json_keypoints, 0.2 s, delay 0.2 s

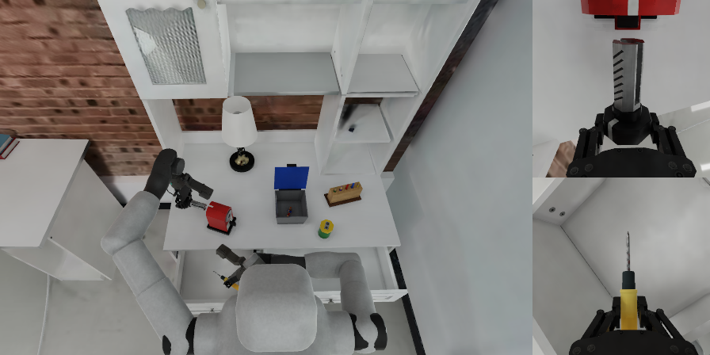R 250 164 -56, 7 46 -89, 77 -59 -24, 20. L 536 340 114, 2 1 -100, -94 34 -1, 50. Camera -96 25 1195, 57 -2 -82, -2 -100 1
{"right": {"points": [241.9, 108.9, 50.9, 234.6, 175.3, -50.7, 265.1, 152.1, -60.4]}, "left": {"points": [534.2, 338.5, 234.2, 503.2, 352.0, 113.9, 568.8, 327.9, 114.6]}}

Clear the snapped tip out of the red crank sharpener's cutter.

{"right": {"points": [241.7, 109.1, 51.1, 242.1, 169.7, -52.9, 257.5, 157.9, -57.8]}, "left": {"points": [533.6, 340.5, 229.7, 519.9, 347.0, 109.7, 547.2, 337.3, 109.6]}}
